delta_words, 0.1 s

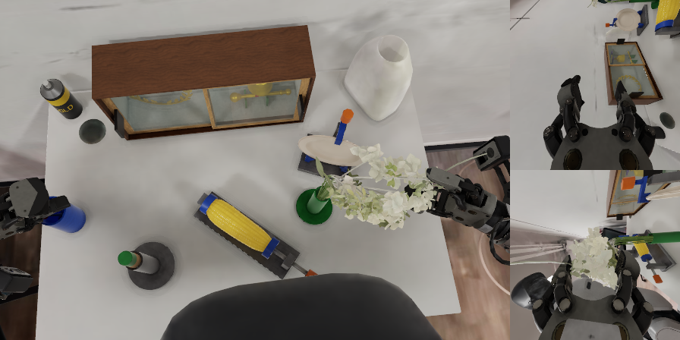R 268 670 179, -88 -2 47, -6 100 -6, 80. L -328 675 152, 91 0 42, 0 100 0, 60. Camera 975, 0 96 28, 100 0 0

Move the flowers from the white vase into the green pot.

R left 1 down 20 tipaway 0 close 38 L right 0 open 1
